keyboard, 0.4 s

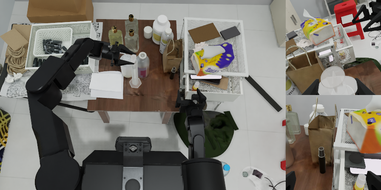R 214 1027 420, -7 17 98, 100 -1 8, 84. L -39 954 549, 97 23 -13, -19 26 -95, 40. Camera 1233, 1 93 36, 100 -1 0

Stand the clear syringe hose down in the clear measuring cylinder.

R> x1 L> f12 w1 x20
